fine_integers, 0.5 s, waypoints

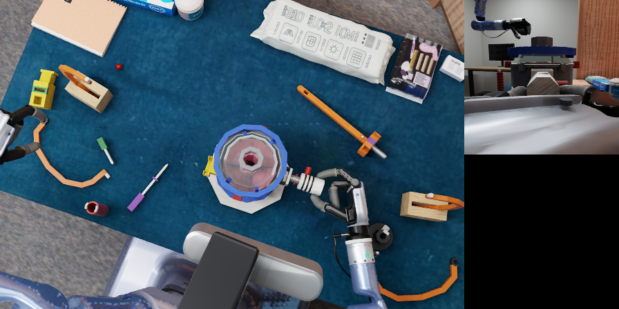R 404 -160 135, -3 97 26, 100 3 0, 36, tips -23 79 134, -29 133 134, -29 84 76, -47 87 73, -63 88 64. L 287 420 310, 33 -65 -69, 91 3 41, 46, tips 33 76 136, 38 140 133, 36 85 76, 53 87 71, 71 91 66. Camera 214 -22 1363, 16 6 -99, 35 -94 0
40419,-16012,13547,-9949,-10260,-13021,3603,-2294,7940,13396,-2865,13273,13413,-2940,8351,7639,-4715,8667,7301,-6347,8818,6417,28729,42012,31035,17552,15516,-2512,4569,3286,7561,13568,3799,14006,13329,3585,8473,7646,5295,8679,7124,7051,9110,6564

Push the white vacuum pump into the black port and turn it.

40371,-14377,13553,-9929,-10231,-13020,0,-2294,7913,13405,-2864,13263,13411,-2940,8351,7639,-4715,8667,7301,-6347,8818,6417,28726,42028,31038,17560,15516,-2525,5236,3286,7563,13567,3798,13988,13327,3584,8473,7644,5295,8679,7124,7051,9110,6563
